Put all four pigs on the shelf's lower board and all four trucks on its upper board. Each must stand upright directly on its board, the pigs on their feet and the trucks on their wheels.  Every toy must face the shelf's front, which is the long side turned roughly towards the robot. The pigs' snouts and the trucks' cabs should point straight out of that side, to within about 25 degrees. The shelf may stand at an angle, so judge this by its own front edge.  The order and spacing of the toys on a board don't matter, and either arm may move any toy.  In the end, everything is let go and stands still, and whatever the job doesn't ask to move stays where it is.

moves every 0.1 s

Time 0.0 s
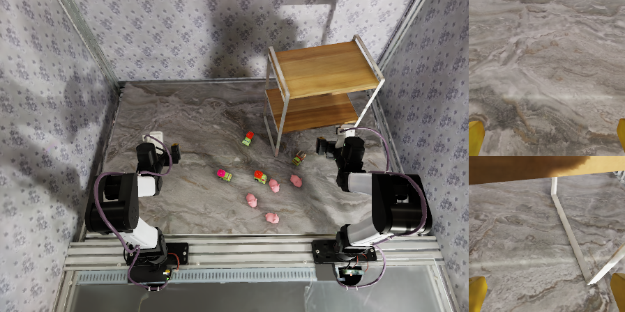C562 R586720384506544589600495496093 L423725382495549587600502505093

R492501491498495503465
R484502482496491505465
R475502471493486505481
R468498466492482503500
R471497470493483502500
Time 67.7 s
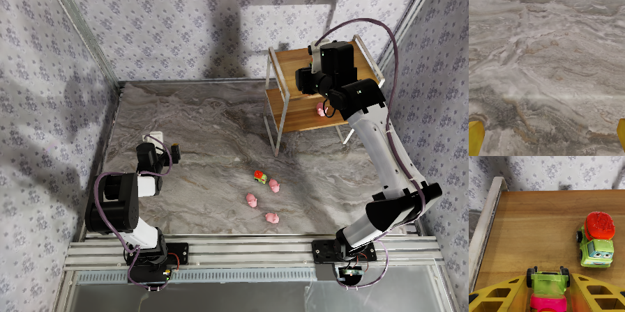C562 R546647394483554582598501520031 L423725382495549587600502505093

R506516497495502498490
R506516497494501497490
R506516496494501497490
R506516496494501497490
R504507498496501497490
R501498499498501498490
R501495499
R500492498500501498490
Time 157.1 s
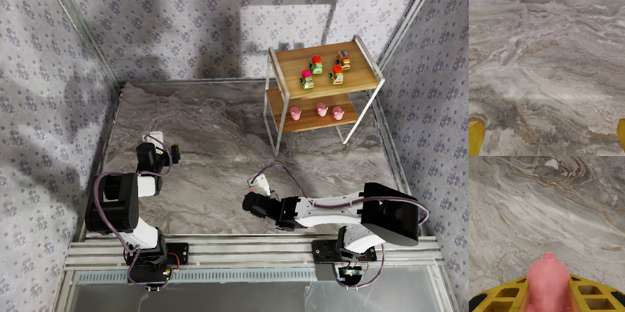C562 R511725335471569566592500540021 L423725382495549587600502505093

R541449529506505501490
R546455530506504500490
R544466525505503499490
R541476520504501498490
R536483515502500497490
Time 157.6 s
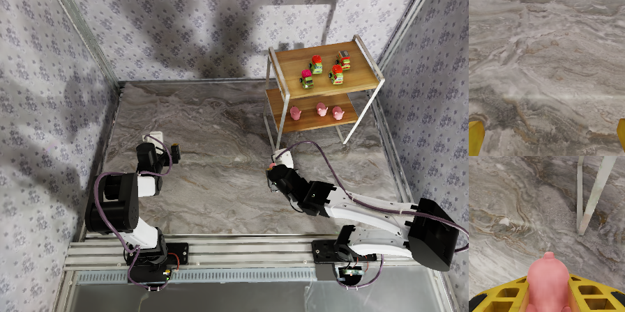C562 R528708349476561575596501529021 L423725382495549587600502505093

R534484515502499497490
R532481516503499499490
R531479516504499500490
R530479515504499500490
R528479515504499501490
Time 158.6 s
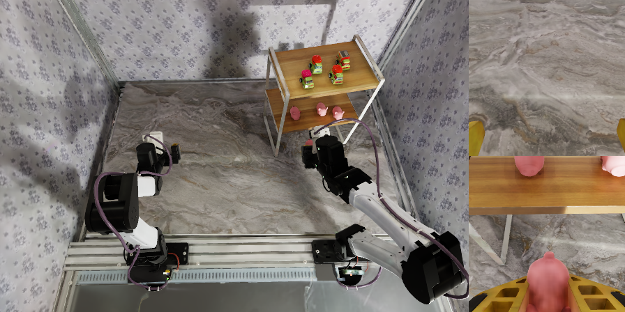C562 R557700365489558581599496516021 L423725382495549587600502505093

R505462514510496505490
R502462513510496505490
R501464512510496505490
R499465512510496504490
R498466511510497504490
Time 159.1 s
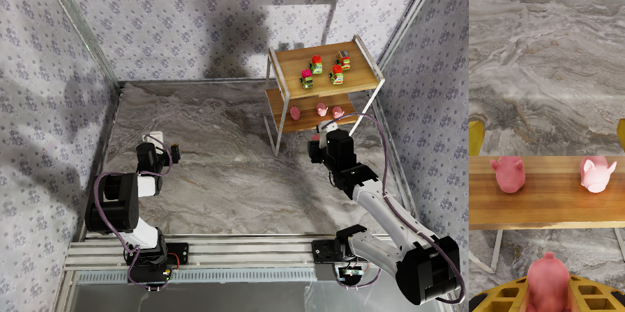C562 R561697368489557582599497516021 L423725382495549587600502505093

R498466511510497504490
R499466512510497505490
R499466512510498505490
R497468511509498504490
R494469510509497504490
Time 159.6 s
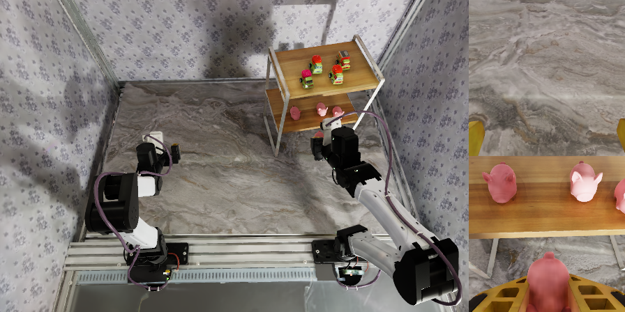C562 R563695370489555583599497515021 L423725382495549587600502505093

R494471509509497504490
R494474508508497504490
R493474508508497504490
R493474508508497504490
R494474508508497503490
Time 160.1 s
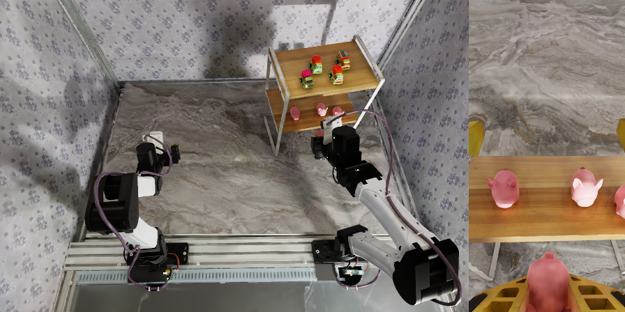C562 R563693370487554583599498516021 L423725382495549587600502505093

R495477507507498503490
R496484505506499502490
R498492502503499501490
R499497500
hold
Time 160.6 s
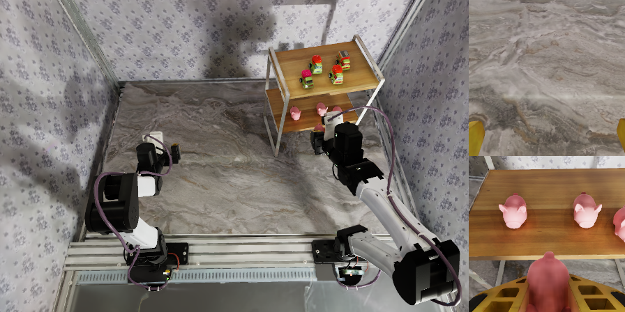C562 R562689372485549586598499518021 L423725382495549587600502505093

hold
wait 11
R499503508
R498506517
R496511529
R496514535
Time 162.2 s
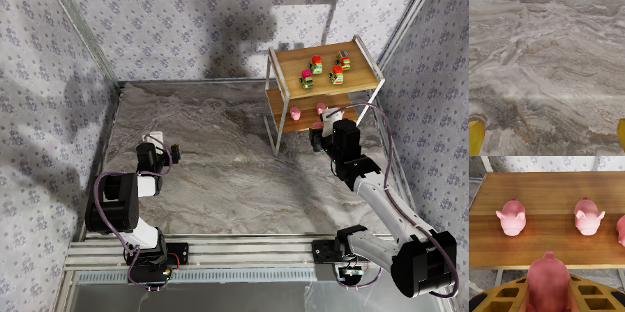C562 R561690376485549586598499518021 L423725382495549587600502505093

R496513531
R496507527
R495503524
R496504522
R497507519
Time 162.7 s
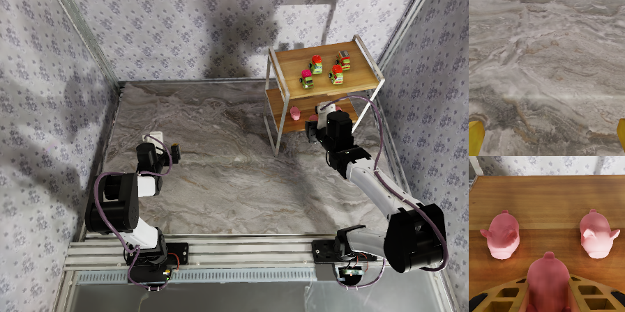C562 R560693385485549586598499517021 L423725382495549587600502505093

R498507514
R498508512
R498508511
R498510512
R498511513
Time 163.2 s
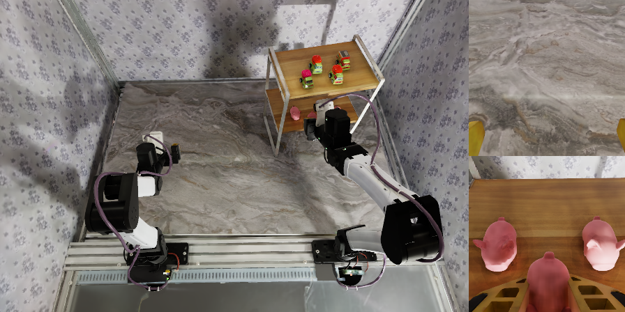C562 R559694388485548586598499518021 L423725382495549587600502505093

R498511512
R499508509
R499507506
R499506505
R499507505
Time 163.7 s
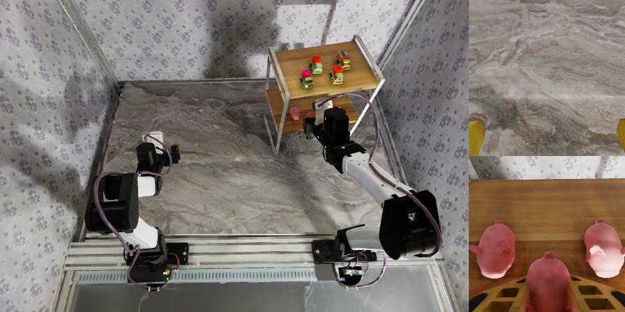C562 R559694390485548587598499518021 L423725382495549587600502505093

R499507505
R500507504
R500504502
hold
hold
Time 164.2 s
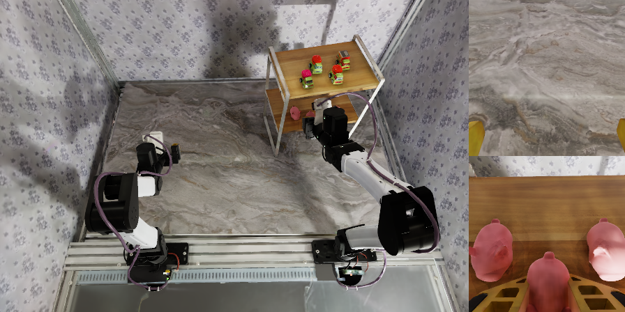C562 R559696391485549586598499518021 L423725382495549587600502505093

hold
hold
R500501500500500500524
R500501500500500500524
R500501500500500500520
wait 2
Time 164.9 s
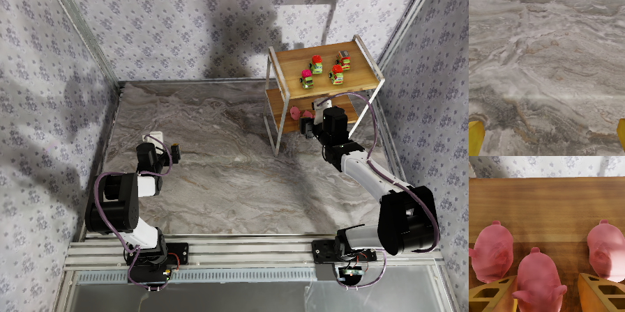C562 R559696391485548586598499518043 L423725382495549587600502505093

hold
R502500491
R503499483
R505498470
R507497458
R508499451499500500500
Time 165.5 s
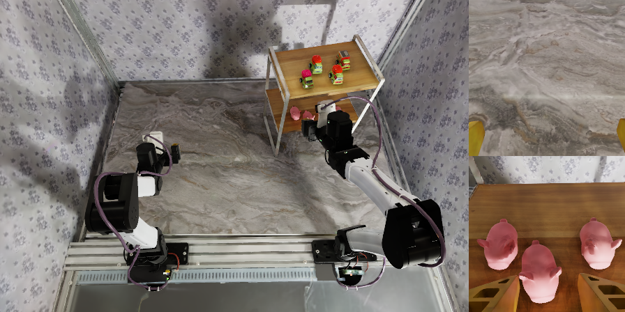C562 R560692387484545588598499518043 L423725382495549587600502505093

R507504454498500500500
R507511459496501499500
R506516465495501499500
R504519473494501498500
R503518475494501498500
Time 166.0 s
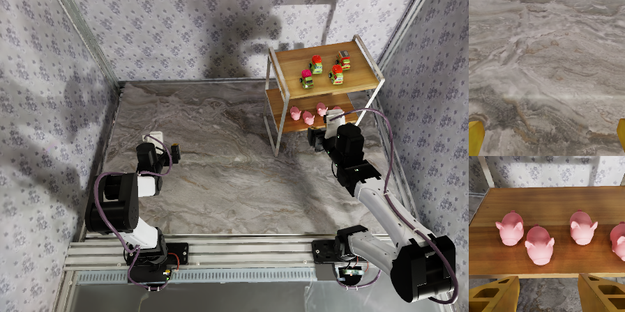C562 R562687376484539590598500518043 L423725382495549587600502505093

R502517477494501499500
R503517477495501499500
R504516478495501499500
R504517479495501499500
R503517479495501499500
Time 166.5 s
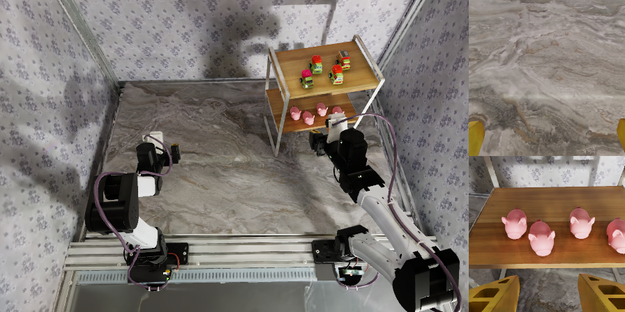C562 R563686372483538591598500519043 L423725382495549587600502505093

R503518479495501499500
R503518482494501498500
R502519485494501498500
R502520487494502498500
R502520488494502498500
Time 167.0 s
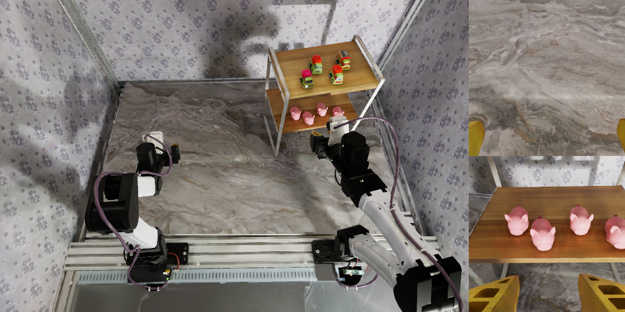C562 R563686369482537591598500519043 L423725382495549587600502505093

R502519488494502498500
R503519489494502498500
R503516491495502499500
R503510495497502500500
R502505497
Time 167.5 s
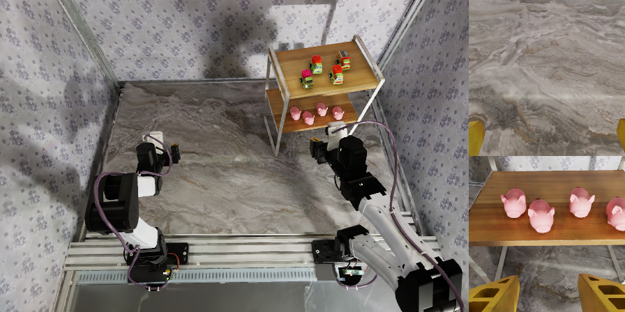C562 R563690366485542589598499518043 L423725382495549587600502505093

hold
hold
hold
hold
hold
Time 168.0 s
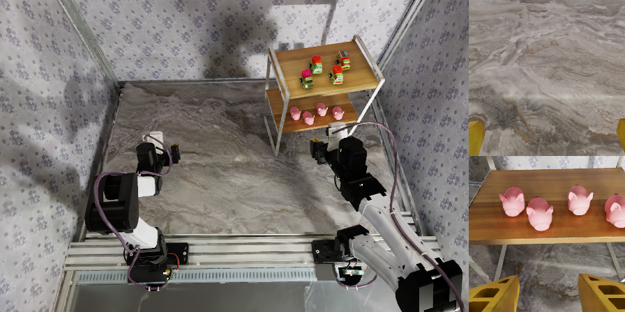C562 R564691366485542589599499517043 L423725382495549587600502505093

hold
hold
hold
hold
hold
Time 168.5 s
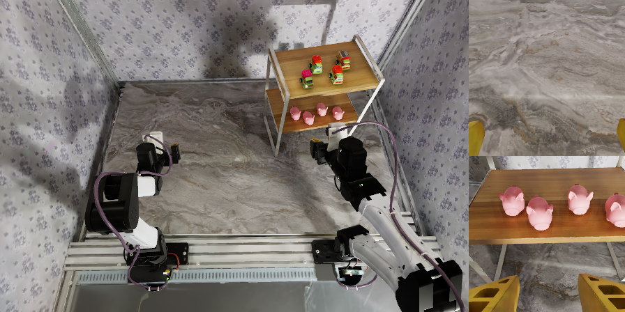C562 R564691366485542589599499517043 L423725382495549587600502505093

hold
hold
hold
hold
hold
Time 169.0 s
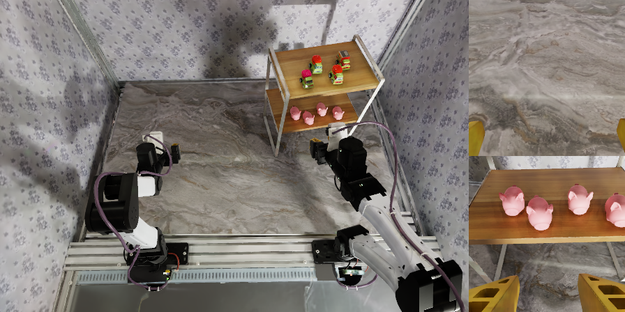C562 R564691366485542589599499517043 L423725382495549587600502505093

done
